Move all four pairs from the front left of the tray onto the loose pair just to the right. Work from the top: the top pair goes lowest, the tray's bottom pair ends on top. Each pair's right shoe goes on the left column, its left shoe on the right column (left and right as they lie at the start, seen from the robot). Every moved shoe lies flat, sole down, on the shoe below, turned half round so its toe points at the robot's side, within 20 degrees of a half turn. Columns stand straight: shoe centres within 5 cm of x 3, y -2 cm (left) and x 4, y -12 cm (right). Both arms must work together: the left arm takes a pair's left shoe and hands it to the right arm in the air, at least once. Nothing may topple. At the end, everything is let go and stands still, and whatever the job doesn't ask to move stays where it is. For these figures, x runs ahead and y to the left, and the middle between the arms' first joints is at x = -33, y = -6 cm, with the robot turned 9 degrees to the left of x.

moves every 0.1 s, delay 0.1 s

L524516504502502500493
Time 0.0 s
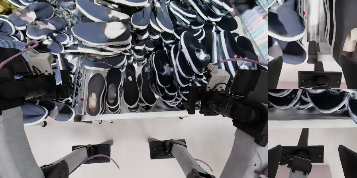C569 R570613276500588547600498504087 L429612287495588548600502508087

L548531507504504500493
L559537504505505499496
L554531500506501499500
L534518499505498500500
L519510498504496501500
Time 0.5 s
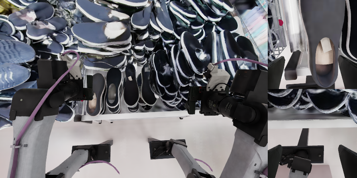C569 R570613276500588547600498504087 L449626291502585552600500497081

L505502499503495501500
L500497498503496501500
L498494499504497501500
L499494499504499501500
L499494499504499501500
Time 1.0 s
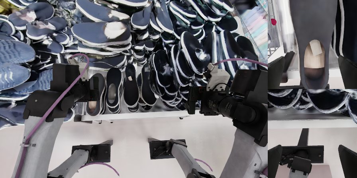C569 R570613276500588547600498504087 L452628291500585552600501500081

L499495499503500501500
L499495499503500501500
L499495499503500501500
L499495499503500501500
L499495499503500501500
L499495499503500501500
L499495499503499500500
L499495499503499501500
L500496499
L500497499
L499497500
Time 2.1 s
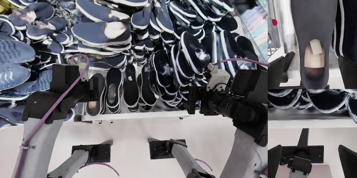C569 R570613276500588547600498504087 L452628291499585553600501500081

L499497500
L499496500
L499496500
L499496500
L499496500
L499496500
L500497500
L500498500
hold
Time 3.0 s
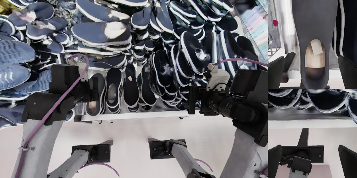C569 R570613276500588547600498504087 L452627291498584554600502501081

hold
hold
L502514498499500499500
L504527497497500499500
L504534495495500499500
L503532496495500499500
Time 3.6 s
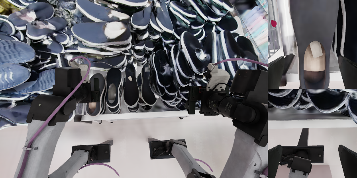C569 R570613276500588547600498504087 L453632290498584554600501501081

L501526497496500499500
L502518497
L502514498498500499500
L502512498
L502511498498500499500
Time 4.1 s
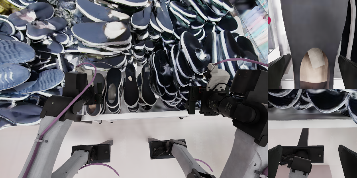C569 R570613276500588547600498504087 L453642290498586550600501502081

L501510498
L501509499
L502510499498501499500
L501507499
L501502500
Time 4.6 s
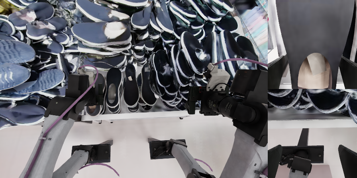C569 R570613276500588547600498504087 L453646289498587549600501502081

L501500502500500500500
L501500502
L501500502
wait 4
R500500500500500500487 L501500501499500500461
R500500500500500500487 L501500501500500500461
R500500500500500500492 L501500502500500500478
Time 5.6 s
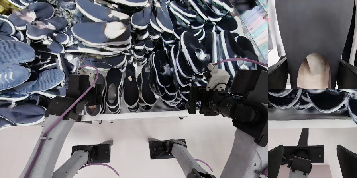C569 R570613276500588547600498504078 L453646289498587549600502502060

L500500501499500499486
L500500501499500499486
L500500501500500499487
R491502503504499502500 L498488494
R482504506508499505500 L496476486
R470499506509497510500 L495463484504505500490
R461493503509496514500 L495454489510510499490
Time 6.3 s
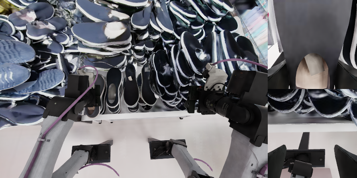C569 R568614278499587550600499504074 L453644286497589546600502501056

R454486505507494519500 L499447499517518498490
R449484505504493522500 L503447502519525498490
R445478506502491524500 L511450505520531498490
R443471508502490526500 L517452507521536499490
R443468508500490527500 L524453511522539499490
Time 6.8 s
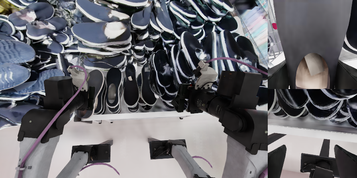C569 R551610280476581554597520513074 L452629284509580560598503481056

R443467507498489528500 L528451514524541499490
R444465509497487528500 L531453516525542499490
R445465510496486528500 L533454517525542499490
R449467514496485527500 L535459517524543499490
R453468517496484527500 L536463519524543499490
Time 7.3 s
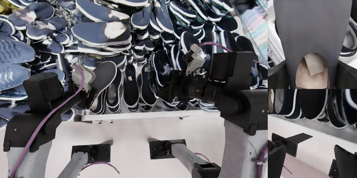C569 R531600286445570545583550524074 L460616289538563567580513442056

R459472524496483526500 L535469518523543499490
R463476528496482526500 L534471517522543498490
R470481530497482524500 L531475516521541498490
R476484530498482522500 L529479515520539498490
R484488526500484520500 L524488511516533498490
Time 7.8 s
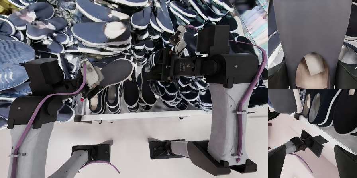C569 R518595300421555527561574530074 L470611298567552553546528415056

R490493521502486517500 L519494511513528498490
R490497510503490512500 L510505508507519499490
R486498502505493509500 L504513508503512500490
R488496497505495506500 L502506504502508499490
R491495491501497504500 L502500501502505497490
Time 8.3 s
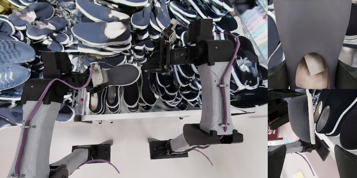C569 R514598310411543518546582534074 L473617302576552538523533408056

R494489489502497504500 L503496499502504496490
R496488489503497503500 L503494499502504496490
R496487490503497503500 L503494499501504496490
R496488490504497503500 L503494499501503496490
R496488491504497503500 L503494499501503495490
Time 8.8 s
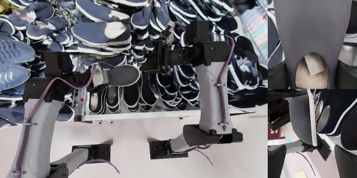C569 R514599310411542517546583533074 L473618302576553537521533408056

R496488491504497503500 L503494500501503495490
R496488491504497503500 L503494499501503495490
R496488491504497503500 L503494499501503495490
R496488491504497503500 L503494499501503495490
R496488491504497503500 L503494499501503495490
R496489491504498502500 L503494499501503495490
R497491494503498502500 L503494499501503496490
R499496497 L503495500501503497490
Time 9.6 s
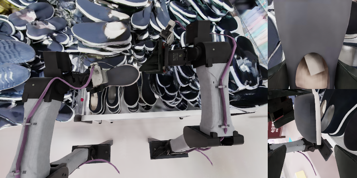C569 R513597308410540516543583536074 L473617302577552537521533408056

L502496500501502498490
L501497500
L501496500
L501496500
R500502501 L501496500
R500502501 L501496500
R500502501 L501496500
L501497500
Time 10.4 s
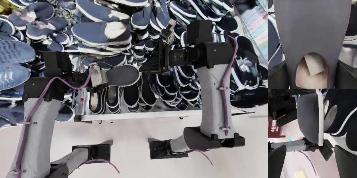C569 R512596307409539516542583537074 L474617302579550536520533408056

L500497500
L500497500
L500497500
L500498500
L500498500
L500498500
L500498500
L500498500
L500498500
L500498500
R487506499501500499500 L500498500
R477510498501500498500 L500498500
R475510493498501497500 L500498500
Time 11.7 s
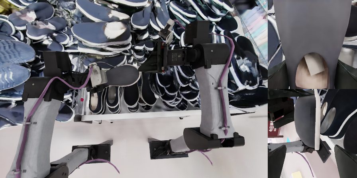C569 R510598308409538516541582540074 L474617302579550536520533408056

R480506492497503497500
R485504495498505498500
R487504496497505498500
R489504497497505498500
R492503498497504498500
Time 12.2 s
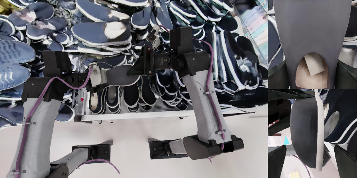C569 R501602307409540514542581541074 L474616302579550536520534408056

R494501498498504498500
R495500498499504499492
R494500498500503499492
R495499497499503499495
R498497498499503499460
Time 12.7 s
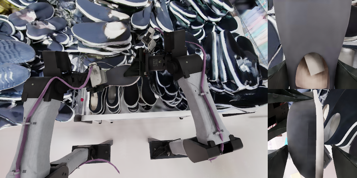C569 R497605306410540514543582539067 L474616302579550536520534408056

R502496499500503499460
R505498501500504498477
R505498501500504498483
R504498501500504498484
R504498501500504498484
R505498501500504498490
R505498501500504498490
R505498501500504498490
R505498502500504498490
R505498502500504498490
R504498501500503498490
R503499501500503498490
R503499501500503499490
R504499501500503499490
R504499501500503498490
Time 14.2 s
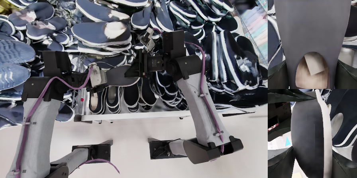C569 R496604305409540514542582539044 L474616302579550535520534408056

R503499501500503498490
R503499501500503499490
R503499502500503499490
R503499501500503499490
R503499501500503499490
R503500501499503498490 L499500500500500500517
R503500501499503498490 L498499500500500500517
R503499501 L489494496499500500513
R502496500 L480492491
R501495499 L469487487
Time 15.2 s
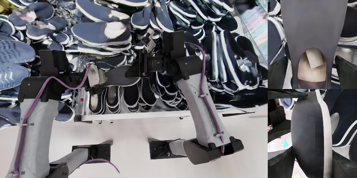C569 R497605306411543516546581538044 L472613301580549536521533408071

R501494498 L463485487
R502494494501504503490 L464487487503497503500
R502494489502509505490 L468491488504493504500
R505492482502516507490 L473497483499486504500
R507487475501522509490 L475498477495481505500
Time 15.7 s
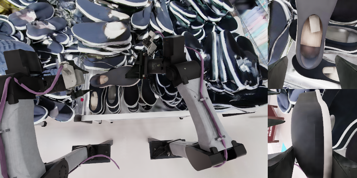C569 R497607306412541523547580538044 L458606295576549542528533410072

R508488471500527512490 L476505477490476505500
R510492472498531513490 L476515479484472504500
R513499477497535515490 L477526485479467503500
R517502483497539517490 L479531488477464502500
R522505489498542518490 L485536491475461501500
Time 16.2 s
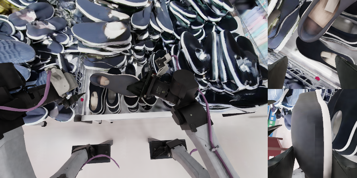C569 R501607291419525553546583531044 L452602289559553561552534421072

R527505495499544520490 L491539494475460501500
R532505502500546521490 L499544500474459501500
R537506508500547522490 L503548505475456502500
R542508513501548522490 L509551510476455503500
R547509516501548522490 L512553515477454504500
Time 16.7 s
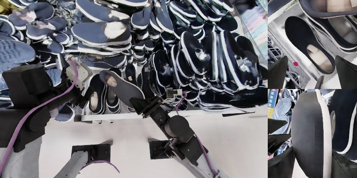C569 R506614281443509582537592515044 L458610290535566566578518440072

R550512520501547522490 L515555520478454505500
R551513522500545521490 L517554522480455506500
R549516524500540520490 L516545521484458506500
R545520524500535518490 L514533519489462505500
R536526524499528515490 L504522511494468503500
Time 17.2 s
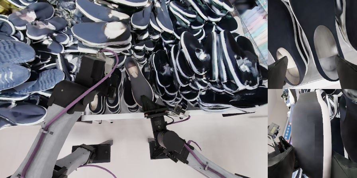C569 R519620286486495599517598507044 L473627299509583555597506475072

R529528524498522512490 L497517504496473501500
R521524516499517509490 L496502501500482499500
R515520507500512508490 L501491501503490499500
R510511502500508505490 L500493501503495501500
R508505502499506504490 L497498499501497504500
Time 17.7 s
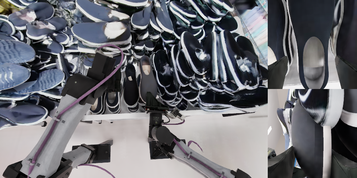C569 R526631292509496600508600503044 L477628302503584555600498498072

R505497501500504504490 L493503498499498505500
R503495501501503504490 L493503498499498506500
R502495501501502504490 L493503498499499506500
R502495501501502504490 L493504498499499506500
R501495501501502504490 L493505497499499506500
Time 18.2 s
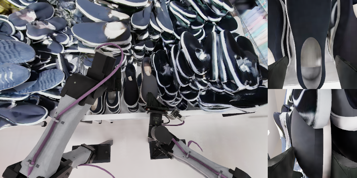C569 R527633292512498599508600502044 L477627302504583556600496499072

R501495501501502504490 L493505497499498506500
R502495501501502504490 L493505497499498506500
R501494501501502504490 L493505497499499506500
R501494501501502503490 L493505497499499506500
R501494501501502503490 L493505497499499506500
R501494501501502503490 L493505497499499506500
R501494501501501503490 L493505497499499506500
R503496506501501504490 L493518498497498508500
R506498511500500504490 L493530498496498509500
R506500512500499504490 L493544497494498510500
R503500510500498504490 L490551493492498510500
R499499507500497504490 L489547493492498510500
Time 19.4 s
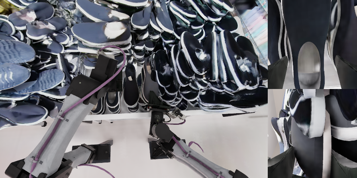C569 R530634294514499599507600500044 L478633303503583555600497499072

R498501505500498504490 L489541492493498509500
R498501504500498504490 L489536493494498509500
R499501503500499503490 L489533493494498508500
R501500502500500503490 L489530493494498508500
R501500502500500503490 L489527493494498508500
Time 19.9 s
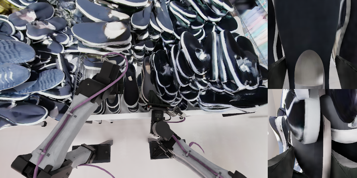C569 R530635296511500599506600499044 L478642303502585552600498499072

R501500502 L490520494495499507500
R500501502 L492515495495499506500
L493512496496499505500
R500501501 L495509497496499504500
R500501501 L495508497496499504500
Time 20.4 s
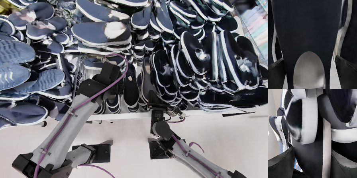C569 R530636296511500599505600499044 L478644303502586552600498499072

L495508498497499505500
L494509498497499505500
L493509497496499505500
L493509497496499505500
L493509497496499506500
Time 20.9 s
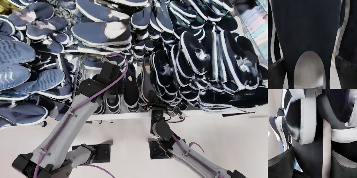C569 R530636296511500599504600499044 L479643303504586552600496499072

L492510497497499506500
L492510498497499506500
L492510497497499506500
L492510497497499506500
L492510497497499506500
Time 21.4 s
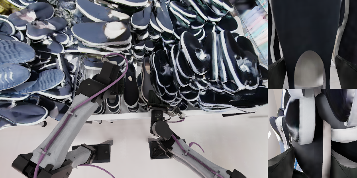C569 R529636296511500599503600499044 L479643303504586551600496499072

L492510497497499506500
L492510497497499506500
L492510497497499506500
R500499500500500500525 L492510497497499506470
R499499500500500500525 L493509498497499505470
R499499500499500500519 L496507498498500503482
R499503501 L496506498498500503486
R500503501 L496506498498500503486
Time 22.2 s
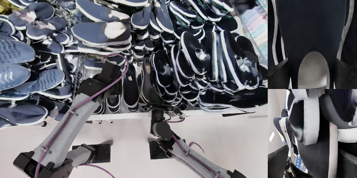C569 R530635296511499599500600501067 L478644303501586550600499500057

R500503501 L497506498498500503486
R499503501499500497500 L497505498498500503490
R491503494498498497500 L498488492500500500490
R484504488498497497500 L500471487502501497490
R475504477498495497505 L495455464501503499490
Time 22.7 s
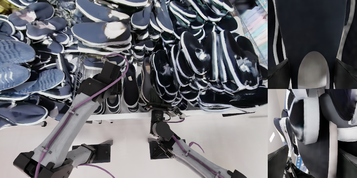C569 R529635295511499599500600501067 L478643302500587549600500500056

R471504471498494497505 L490444443501505500490
R474503465499495498505 L492438443507510500490
R478503461499497498500 L495437456514514498490
R487498467499493495500 L497447468516519499490
R495495476499489491500 L496457473517523501490
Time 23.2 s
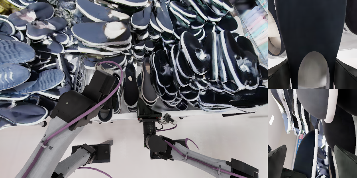C569 R514636281494501600501600500074 L474627281504588547599502489056

R500483484500482489500 L498464482519527502490
R496474486500473489500 L499468485520530502490
R490464486501466488500 L502474491521533501490
R485458483502461487500 L505482493521536502490
R480458477503457484500 L508487496521538502490
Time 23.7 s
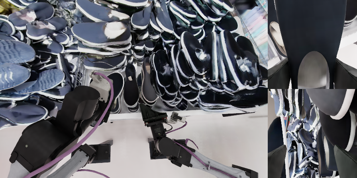C569 R518631277474508596519598497074 L474614274521574564591509459056

R476457471504453482500 L508488498521539502490
R475456469505451481500 L510489500522540502490
R475457468505449480500 L513490500523541501490
R478462472505448479500 L515492500523542500490
R483463475506446480500 L517492499524543499490
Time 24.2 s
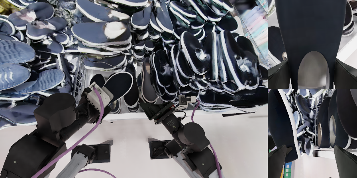C569 R517615276441521578540591506074 L474612276547557567568526431056

R488463481508447483500 L519493499523542498490
R491463487511447486500 L521494497523542497490
R496467495513451489500 L520496497521539497490
R501470505516456491500 L518499498519536497490
R508480514518464495500 L515505499514530497490
